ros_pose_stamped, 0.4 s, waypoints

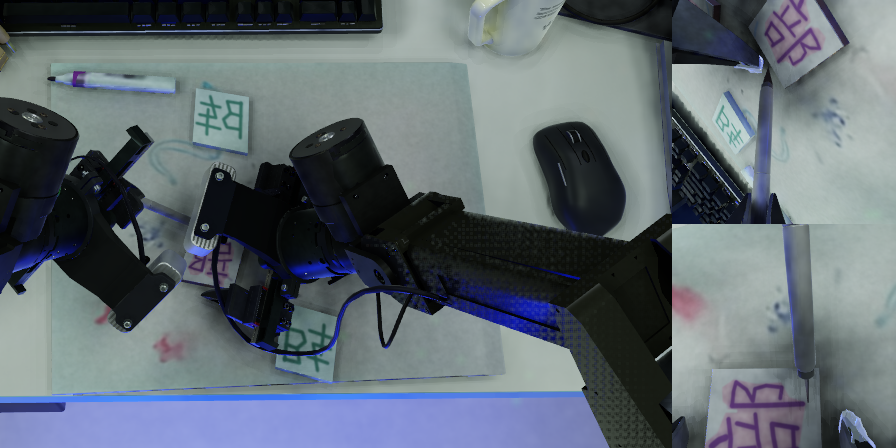R 302 16 19, 14 68 -72, 98 -21 -1, 71. L 329 95 85, 48 -43 -77, -45 63 -63, 8. Camera -2 -1 874, 37 -9 -93, -1 -100 9
right_pose: {position: {x: 0.3022, y: 0.0156, z: 0.0189}, orientation: {x: -0.720, y: -0.583, z: -0.290, w: 0.239}}
right_gripper: {position: 0.0713}
left_pose: {position: {x: 0.3288, y: 0.0951, z: 0.0852}, orientation: {x: -0.309, y: 0.887, z: -0.300, w: 0.166}}
left_gripper: {position: 0.0081}

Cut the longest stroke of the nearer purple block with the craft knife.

right_pose: {position: {x: 0.3013, y: 0.0147, z: 0.0176}, orientation: {x: -0.721, y: -0.583, z: -0.290, w: 0.239}}
right_gripper: {position: 0.0428}
left_pose: {position: {x: 0.3278, y: 0.0961, z: 0.0751}, orientation: {x: -0.309, y: 0.888, z: -0.298, w: 0.166}}
left_gripper: {position: 0.0000}
